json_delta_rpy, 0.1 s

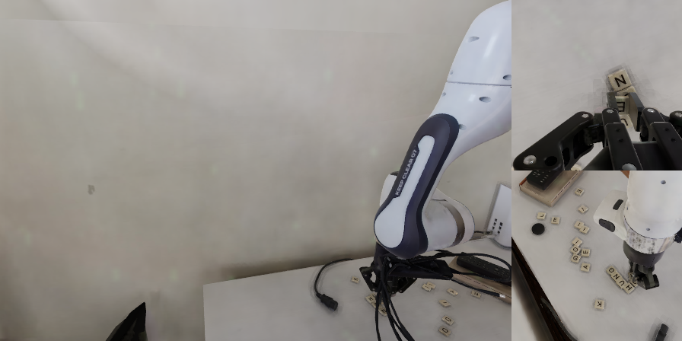R 476 26 28, 0 0 -100, 44 90 0, 18. Camera 113 523 545, 89 -34 -30, -36 -93 0

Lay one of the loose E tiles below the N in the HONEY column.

{"arm": {"position": {"x": -8.2, "y": 2.2, "z": 0.0}, "rotation": {"roll": -0.1, "pitch": 0.0, "yaw": 3.2}, "grip": 0.00}}
